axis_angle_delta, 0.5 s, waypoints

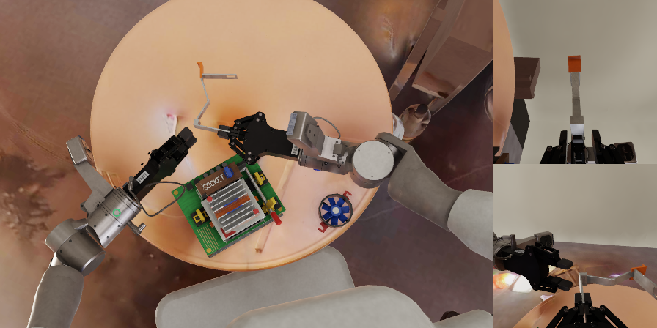R 417 -23 243, 52 85 -10, 85 -52 0, 2. L 425 40 240, 49 -87 4, 4 7 100, 31. Camera 113 32 1304, 22 -7 -97, -30 -95 0

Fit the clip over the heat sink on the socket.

right position: 0.1 0.1 0.3; rotation: 0.05 -0.88 -0.48 0.2; gripper: 0.0
left position: 1.3 -2.2 0.0; rotation: 0.06 0.67 -0.74 0.6; gripper: 3.0
